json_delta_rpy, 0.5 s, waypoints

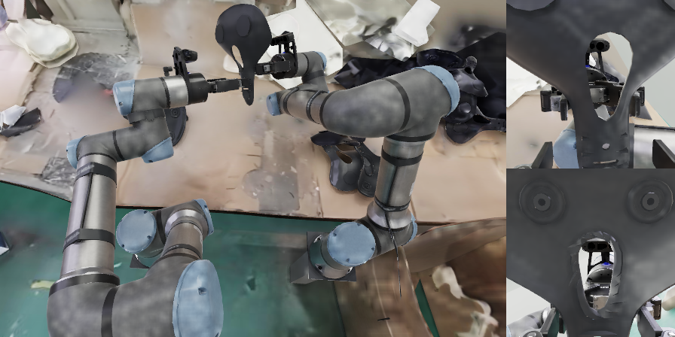R 422 14 417, -57 74 35, 48 65 -59, 72. L 387 35 405, 51 -81 -28, -55 -56 62, 88. Camera -172 -22 959, 46 1 -89, 6 -100 2

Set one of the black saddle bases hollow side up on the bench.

{"right": {"position": {"x": 2.2, "y": -1.0, "z": -15.0}, "rotation": {"roll": -10.9, "pitch": 1.2, "yaw": -5.4}, "grip": 0.36}, "left": {"position": {"x": -16.7, "y": 35.3, "z": 5.6}, "rotation": {"roll": 10.2, "pitch": -6.9, "yaw": -0.6}, "grip": 0.99}}
